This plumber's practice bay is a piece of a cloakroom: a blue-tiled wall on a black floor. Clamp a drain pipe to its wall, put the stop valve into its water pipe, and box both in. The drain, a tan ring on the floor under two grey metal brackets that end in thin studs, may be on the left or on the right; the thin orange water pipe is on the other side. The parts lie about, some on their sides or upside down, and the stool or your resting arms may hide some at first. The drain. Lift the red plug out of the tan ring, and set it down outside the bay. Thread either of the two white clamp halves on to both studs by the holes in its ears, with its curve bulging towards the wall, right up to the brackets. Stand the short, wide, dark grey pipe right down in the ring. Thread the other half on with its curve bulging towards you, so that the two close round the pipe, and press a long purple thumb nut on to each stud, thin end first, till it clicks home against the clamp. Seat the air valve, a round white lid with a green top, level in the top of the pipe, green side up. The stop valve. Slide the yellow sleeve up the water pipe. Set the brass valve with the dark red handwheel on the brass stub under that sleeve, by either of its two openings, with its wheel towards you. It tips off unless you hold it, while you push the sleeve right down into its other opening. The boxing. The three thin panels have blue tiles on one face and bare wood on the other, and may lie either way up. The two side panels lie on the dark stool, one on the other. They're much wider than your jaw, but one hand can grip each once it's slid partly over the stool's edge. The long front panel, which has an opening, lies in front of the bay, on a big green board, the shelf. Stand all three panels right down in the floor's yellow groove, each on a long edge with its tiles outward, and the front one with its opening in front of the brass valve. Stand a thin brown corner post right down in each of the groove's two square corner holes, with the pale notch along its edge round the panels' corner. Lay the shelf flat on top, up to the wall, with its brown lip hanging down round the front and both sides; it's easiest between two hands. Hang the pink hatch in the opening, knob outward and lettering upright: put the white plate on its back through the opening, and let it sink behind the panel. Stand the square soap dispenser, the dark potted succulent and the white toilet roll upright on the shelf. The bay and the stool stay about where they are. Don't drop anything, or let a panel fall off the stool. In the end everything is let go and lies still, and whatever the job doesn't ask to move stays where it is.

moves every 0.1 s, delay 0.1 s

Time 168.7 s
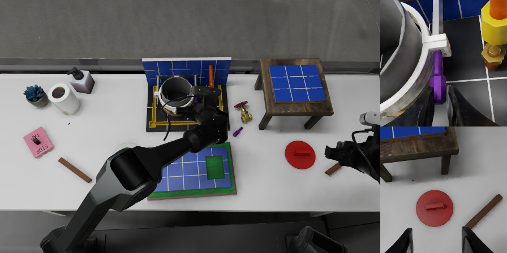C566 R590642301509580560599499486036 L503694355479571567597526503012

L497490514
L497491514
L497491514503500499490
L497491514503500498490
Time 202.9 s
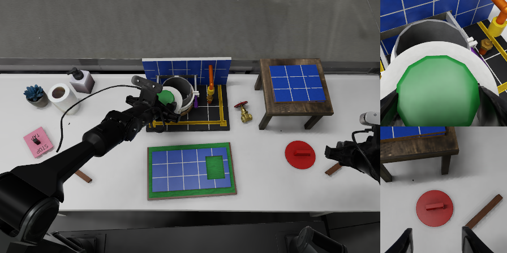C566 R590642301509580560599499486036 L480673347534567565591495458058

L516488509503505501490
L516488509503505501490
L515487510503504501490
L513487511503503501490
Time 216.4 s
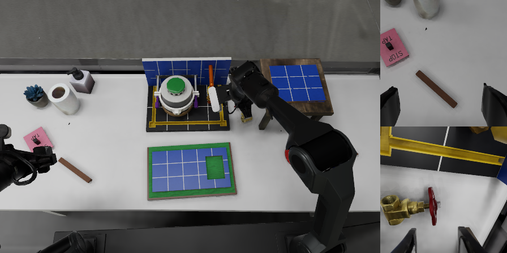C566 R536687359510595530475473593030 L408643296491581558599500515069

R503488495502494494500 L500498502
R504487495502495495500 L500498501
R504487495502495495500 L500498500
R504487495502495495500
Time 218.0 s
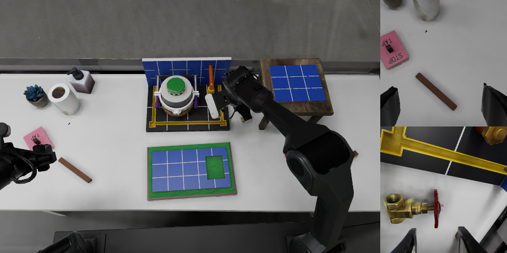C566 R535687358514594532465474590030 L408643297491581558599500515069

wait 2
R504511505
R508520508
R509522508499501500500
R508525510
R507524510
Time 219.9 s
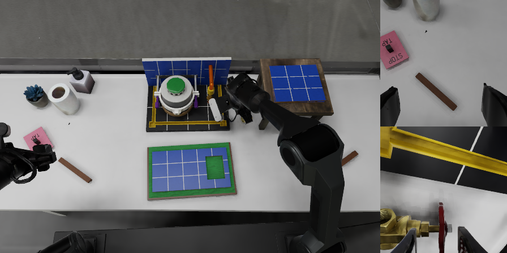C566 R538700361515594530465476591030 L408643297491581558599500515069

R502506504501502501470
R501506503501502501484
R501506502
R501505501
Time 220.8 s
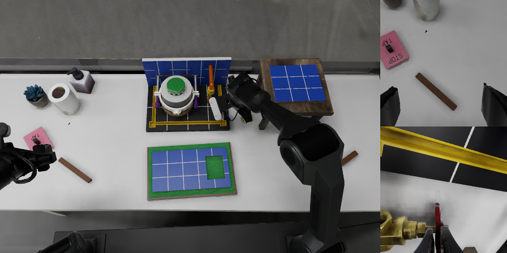C566 R539700362515594532466474591004 L408643297491581558599500515069

R500505499
R500504499
R500504499
R500504499
R497495496
R494485494499499500496
R492471494501497501496
R490457496503496503496
R489449497505495503496
R488440500508493504496
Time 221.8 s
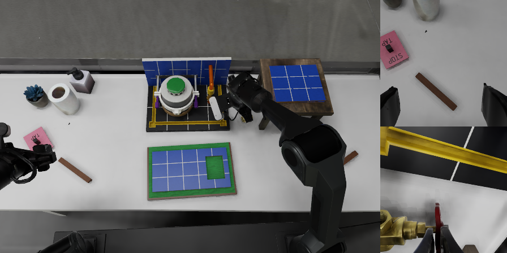C566 R538697361513594532466475591004 L408643297491581558599500515069

R487436502510492504496
R487435502511491504496
R489448502509493504496
R489448504512491503496
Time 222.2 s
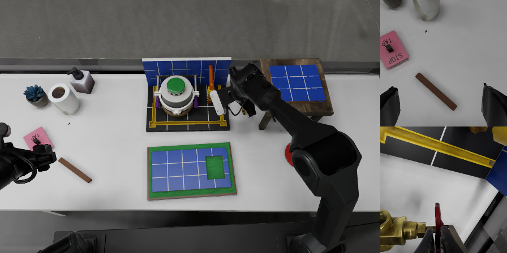C566 R536684361508592538462468586004 L408643297491581558599500515069

R488445506515489502496
R489450506515490502496
R487457512518487501496
R486464516520485500496
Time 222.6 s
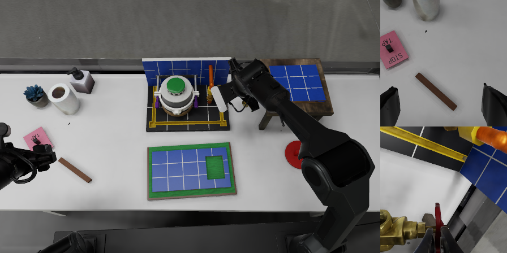C566 R535674362504589545457461581004 L408643297491581558599500515069

R482466518523482499496
R479464518524480499496
R475462516525479499496
R473460514525479500496
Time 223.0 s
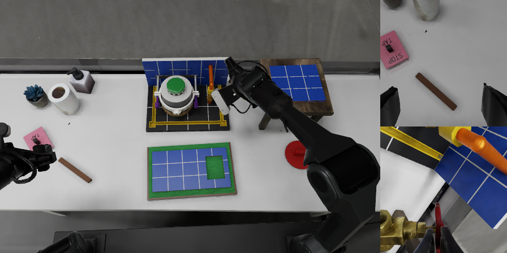C566 R532671366497580560444449565004 L408643297491581558599500515069

R470459510524479500496 L510499512500502494510
R469459507522479501496 L520498523500505489510
R472461504519482502496 L521498524500505489505
R473461502518483503496 L525499526499505488500
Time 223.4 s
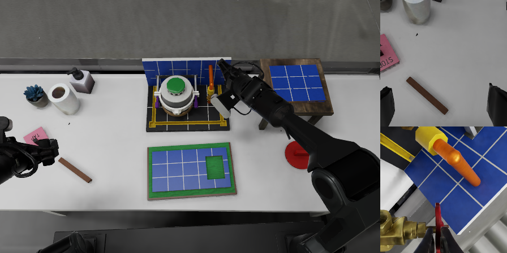C566 R526668368486569571432441544004 L411642301498581559599494512078

R472461500517484503496 L529499528499505487500
R471461499518483503496 L532498532499505485500
R475462499515487503496 L523498523500503489500
R474463497515486504496 L524498522500503489500
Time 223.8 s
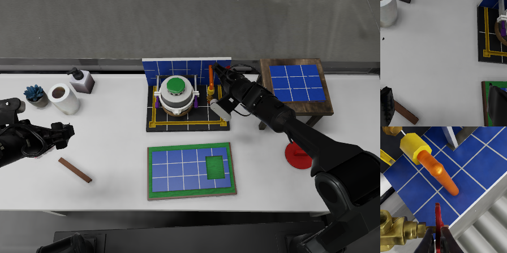C566 R521666367476563574426438528004 L420642310513582556598479507078

R472462494514485506496 L529498523499503488500
R469462492515483506496 L536498527499504486500
R473462494514487506496 L528498520499503489500
R473461493514487506496 L529498518499503489500
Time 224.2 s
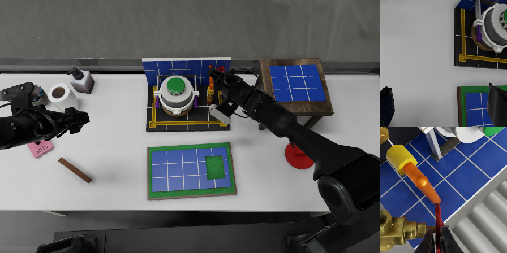C566 R517665364467557575425436516004 L428643318526581553594467504078

R472461491515485505496 L534498518498503489500
R470461488517483505496 L541499521497504487500
R474462491515486505496 L531498515498503490500
R473461489515487507496 L532498513497503489500
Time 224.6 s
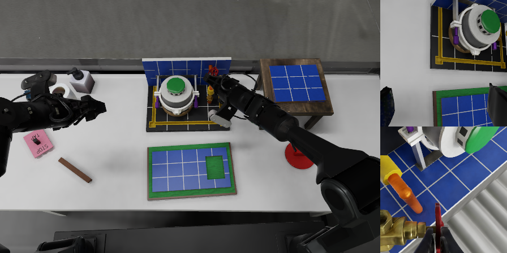C566 R512664361458553574423436502004 L438644325537580548590457503078

R472459487515486508496 L536497512497503488500
R469459484516483508496 L543498514496503487500
R473459488514486508496 L533496509497503490500
R474462486514486508496 L534496507497503490500
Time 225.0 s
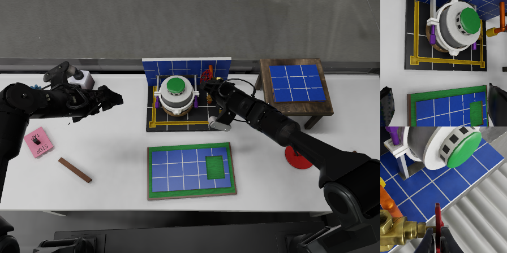C566 R509663357450548572424436490004 L446646330546578543586448503078

R474464483513486508496 L539496506496503489500
R473466480514484508496 L546498506495503488500
R477465485513487507496 L535495503496502490500
R478469484513486507496 L535495501496502490500
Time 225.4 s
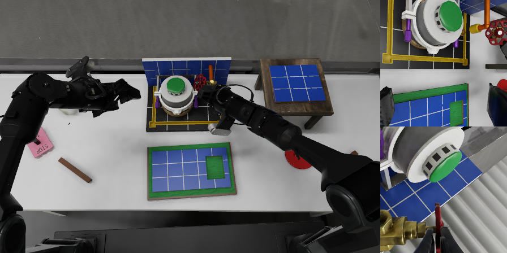C566 R504663352440544567427436477004 L459649335555575536580440505078

R478473481513484506496 L539495500495503489500
R477476479513483506496 L544495500494504489500
R480474484512486507496 L535493498496503491500
R484473487511489508496 L530492496497502492500
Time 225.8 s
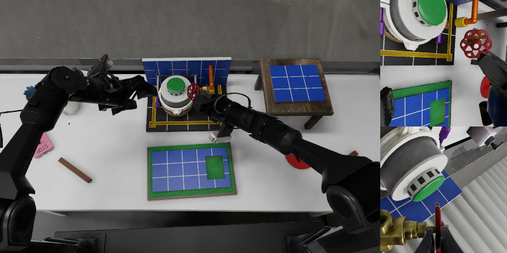C566 R500664345431541560431438462004 L469652337562573529575434508078

R486474488510490508496 L527490494497502492500
R487476488510491507496 L526489493498502492500
R487475490509491508496 L524488493498502493500
R488474492509493508496 L520487492499502494500
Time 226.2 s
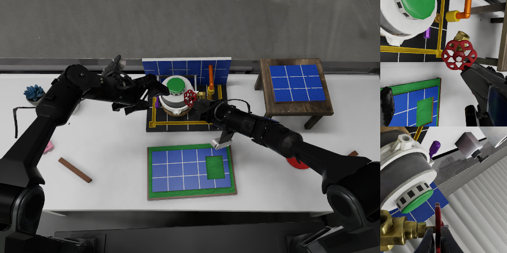C566 R499666340426539555434440454004 L476654338565571525571431512078

R488473495508494508496 L518486492499502494500
R488474495508494508496 L516485492500502494500
R489474496508495508496 L515485492500502494500
R489474496507495508496 L515484491500502495500
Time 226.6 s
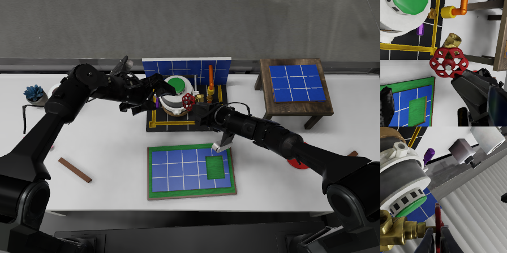C566 R498667338423538552437441450004 L480656339567570523570429513078

R489475496507495508496 L515484491500502495500
R490474498507496509496 L512483491501502495500
R490474499506497509496 L509482491501502495500
R491474501506497509496 L507481491502502496500
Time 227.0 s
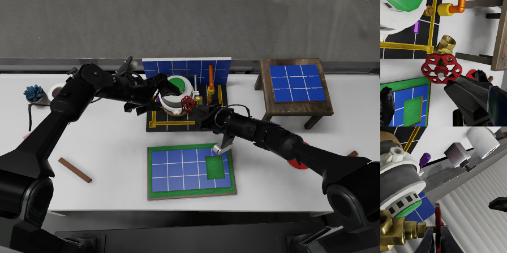C566 R497667336422538550438442447004 L483656339568570522569429515078

R491474502505498508496 L506481490502502496500
R491474502505498508496 L506481490502502496500
R491474502505498509496 L506482490502502496500
R492475502505499508496 L505483490502502497500
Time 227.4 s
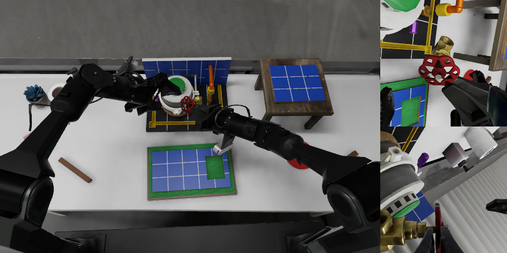C566 R497666336421536549440441446004 L483655339569569522568428515078

R494480502504499506496 L503488492501502498500
R496487501503500503496 L501495494
R498491500 L500499496
R499495500 L500501498
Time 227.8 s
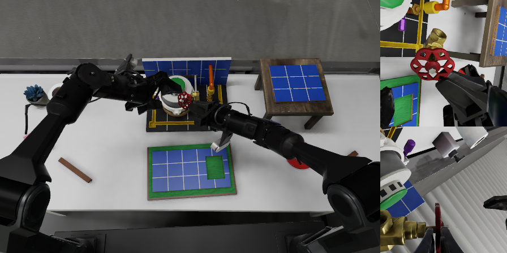C566 R496662337419531550443440444004 L484652338571567523566426512078

R499497499
hold
hold
hold
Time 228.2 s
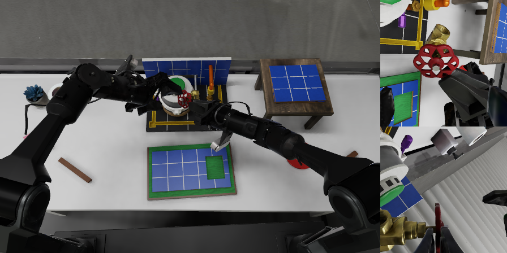C566 R496661337419530550443440444004 L485652337571567522566426512078

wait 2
L508509504500501500500
L515515507500502499500
L516517508
L515516511
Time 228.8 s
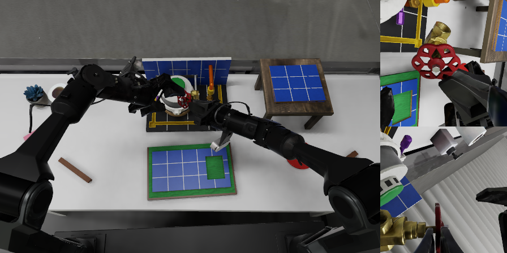C566 R495660337419530550443440443004 L487654337572567520566426513078

L514513511
L513511510
L509506508
L507504507
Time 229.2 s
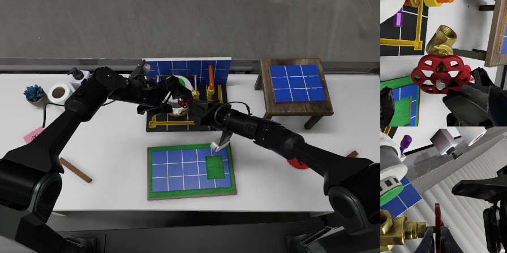C566 R495660337419530550443440443004 L491659339572567519566426513078

L507503507
L508504507
L507503506
L507503506
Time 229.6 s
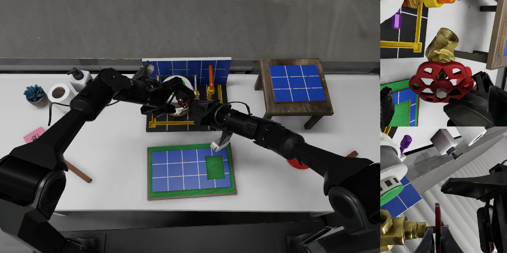C566 R495660337419530550443440443004 L493661340572567519565426513078

L507502506503501500500
L506502506503501500500
L504500505
L502498505
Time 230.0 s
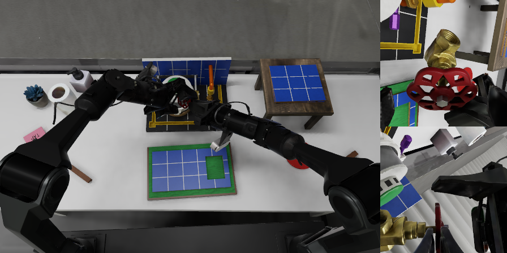C566 R495660337419530550443440443004 L495663340572567519565425513078

L502497504503500500460
L502497504503500500460
L501498504502500500460
L500499503502500501460
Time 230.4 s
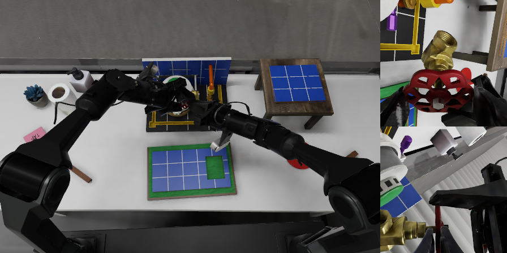C566 R495661337419530550443440443004 L495663341573566519565425512053

L500499503502500501460
L500499503502500500460
L500499503
L499499502
L499499502
L499499502
L499499502
L499499502
hold
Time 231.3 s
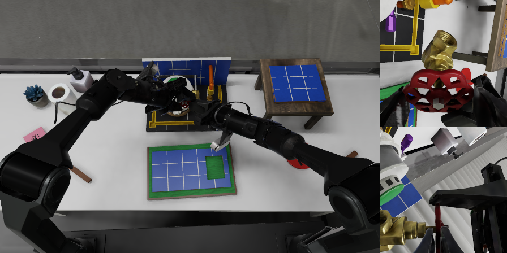C566 R496660337419530550443440443004 L496663341573566519565425512053

hold
R500501500500500500516
R500501500500500500516
R500501500500500500511
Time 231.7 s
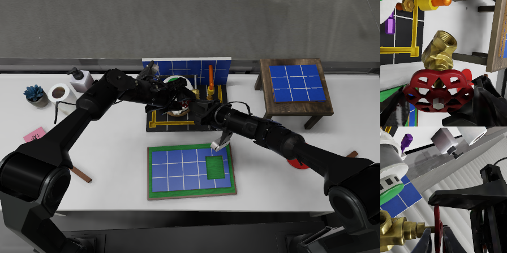C566 R495660337419529550443440443013 L495663342572566521566425509053

R500502500 L501499496497500500490
R501503501 L501499495496500500490
R501503501 L501499495497500499490
R501502501 L501499496
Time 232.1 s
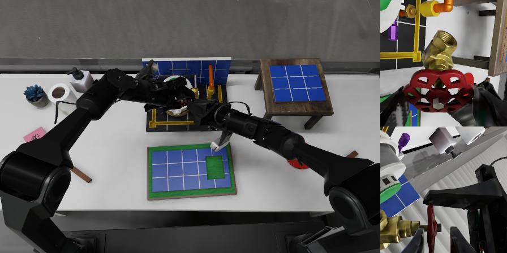C566 R495660337418529550444440443019 L495663343572566522566426510053

R501502501 L501499497
R509500495 L501499497
R518497489499500500500 L501499498
R528492484497502501500
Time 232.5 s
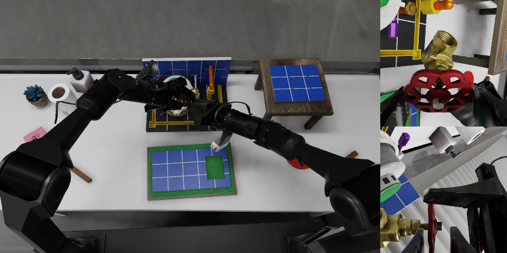C566 R495660337418529550444440443019 L495663342572567521566426510053

R534489482496504502500
R525492487496503501500
R519493495493507503500 L499500500504498504490
R517492502490512506500 L499501501509496508490
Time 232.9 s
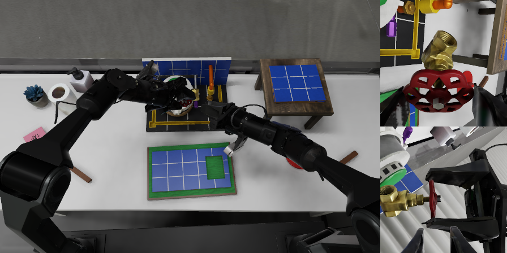C566 R505654332420527553444437446019 L495663342572566521566425511053

R520492506486517508500 L498497503516494511490
R522494509485519509500 L498494507521492512490
R522495508484519510500 L496493509524491511490
R521496506484518511500 L495493511526491510490
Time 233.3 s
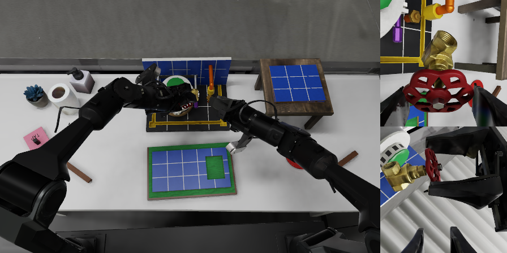C566 R510647334426525563443427463019 L496663340564570532572431505053

R521497504484518511523 L491497511527491509490
R521498503484518512523 L488499511529491509490
R521499501484517512512 L484499509530491510490
R521500500484516513500 L482497508531492511490
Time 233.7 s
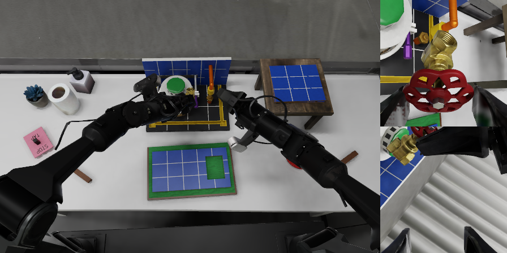C566 R517641336436525573450415485041 L494665339554566552578437498053

R521501498484516513500 L483489505532493509490
R520502497484515513500 L485483503534496508490
R519504495484514514500 L489477501536497507490
R518506494483514514500 L492474500537498506490
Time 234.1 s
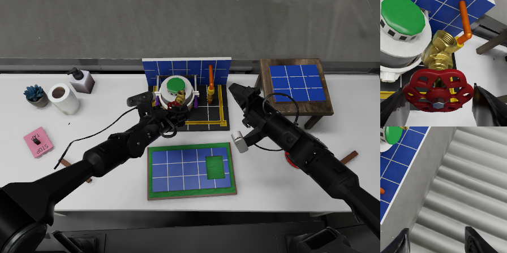C566 R523637335445525579464407505041 L488667336544556570584446491053

R516507494484513513500 L510480508531496503490
R516508494485512512500 L526487516525494500490
R513509496488510509500 L530491518519495499490
R514509495488510510500 L531497519516495499490
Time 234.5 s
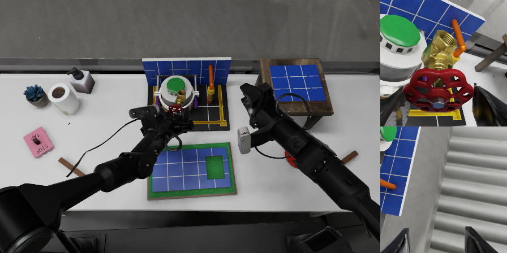C566 R529634333451527583483404522041 L491668336538543582585449487053

R515508494487511511500 L532498518514495499490
R517508494486513513500 L533500516514495500490
R517509494486514514500 L531500514514495500490
R515511498485514513500 L527499511514496501490
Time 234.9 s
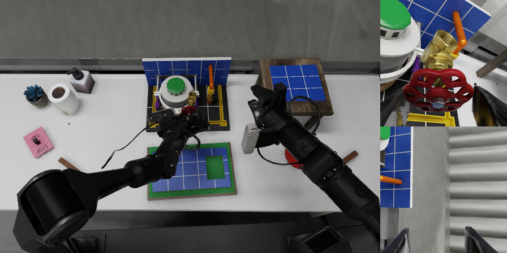C566 R534633331457529586502406533041 L500675339532542585584446495053

R512513501485514513500 L524497510514497502490
R507516505485513512500 L521494508514498502490
R505518507485513511500 L519492507515499502490
R502520509484512510500 L517491506515499503490
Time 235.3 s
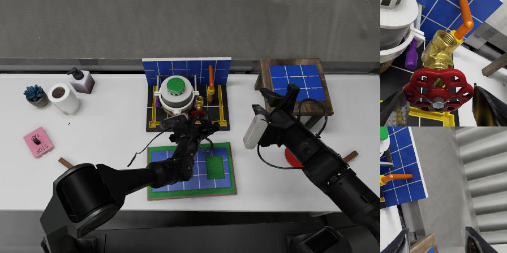C566 R538634330464535587526415545041 L506683340527543586584445501053

R501524510483512509500 L516489506515499503490
R501523509486509504500 L512484507515500503490
R501523507487508504500 L511482507515501503490
R500522507488508503500 L511480507515502503490
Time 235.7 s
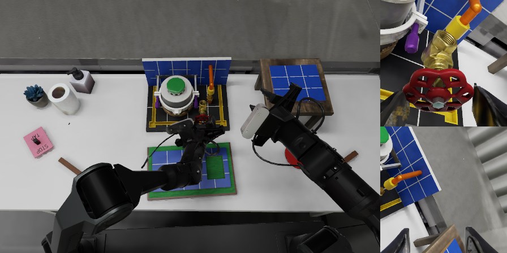C566 R538637331468542585543427553041 L509688339523543587584445505053

R500522507488508503500 L512481506515502503490
R501519506490506500500 L510479506515503503490
R501519506490506500500 L510479507515502503490
R500520505489507501500 L510479507515502503490
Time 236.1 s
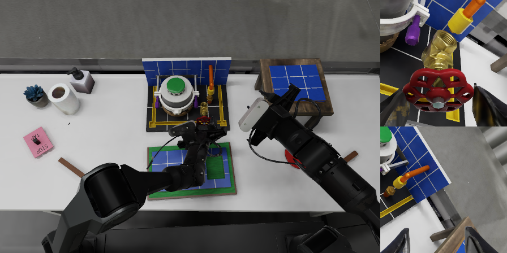C566 R538640332470548583553436556041 L510690339521544587584446507053

R500521505488508503500 L510479506515502503490
R501519505490507501500 L509478506515503503490
R502516505494504498500 L509476507515503503490
R502514504496502495500 L508474508515503503490
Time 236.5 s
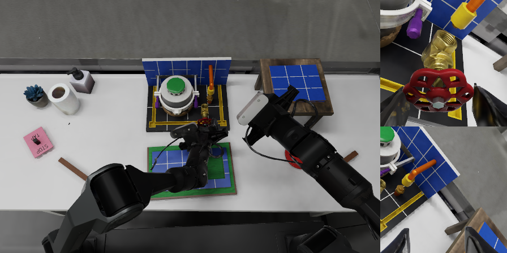C566 R538642332472553580561445557041 L511692338520544588584446508053

R502513504497501494500 L508473508515504503490
R503513505498500494500 L507472507515504503490
R504512506498500493500 L507473507515504504490
R503509504499500494500 L507475507514504503490
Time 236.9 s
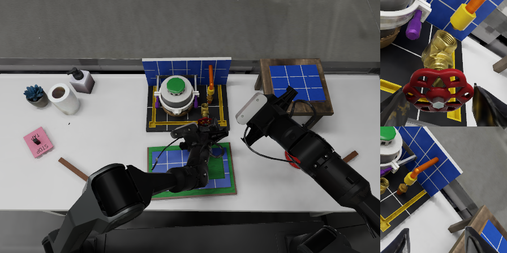C566 R537644332473555579562447558041 L511691339520542589584446507053

R503505503499500496500 L507479505512504503490
R502502501 L505485504509503502490
L503490502505502501490
L501495501
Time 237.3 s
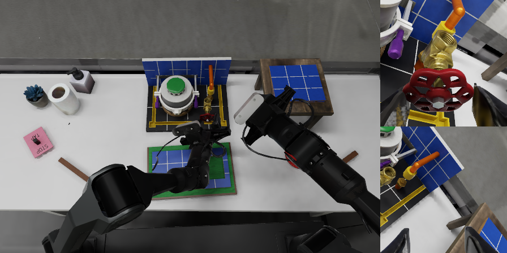C566 R538645333475556579560445558041 L513687340521534592585448500053

hold
hold
hold
hold
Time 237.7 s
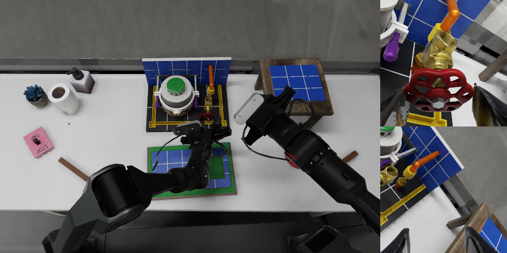C566 R538645333475557579559445558041 L513686341522533592585448498053

R499505500495505504500 L501503500500499500490
R497510499490509509500 L503507499500498500490
R495514497486513512500 L505510498500497500490
R494516495485515513500 L505513496500497500490
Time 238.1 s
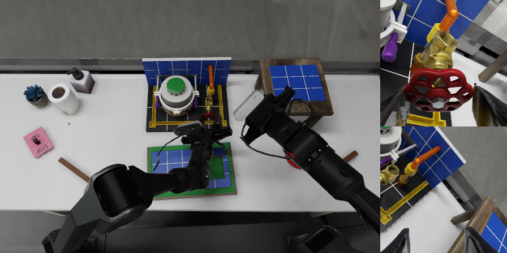C566 R538647333477560576565451558041 L514687341522532592585448498053

R493516494485515513500 L504514496499496500490
R493516493485516513500 L503514496499496500490
R492515492484516512500 L502514498499496500490
R492515490484516512500 L502514499499496500490
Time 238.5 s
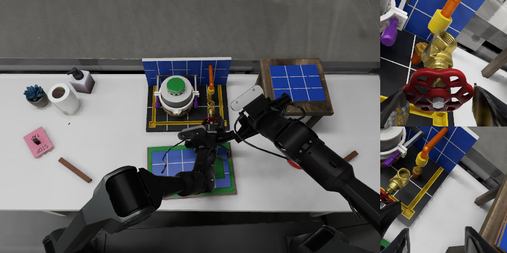C566 R536652332481569570578468553041 L516690340519532593586449500053

R492515490484517511500 L500511504499497500490
R491515489484517510500 L499508509
R489512498485516508500 L498505513
R487509506487516506500 L498504515
